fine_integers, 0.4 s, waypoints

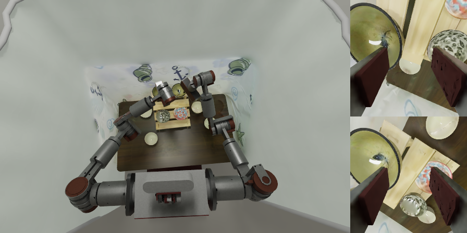R 598 -124 344, 21 12 -97, -81 -54 -24, 41. L 582 48 342, 23 8 -97, -92 -32 -24, 42. Camera 74 -34 1425, 32 0 -95, -4 -100 -1
59769,-12390,34426,-25835,13863,-1952,4138,58179,4758,34188,-23992,16986,-2116,4194

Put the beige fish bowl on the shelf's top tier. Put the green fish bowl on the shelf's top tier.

57285,-14292,36448,-25865,13775,-1945,6910,55123,3849,36245,-23955,17033,-2131,7032
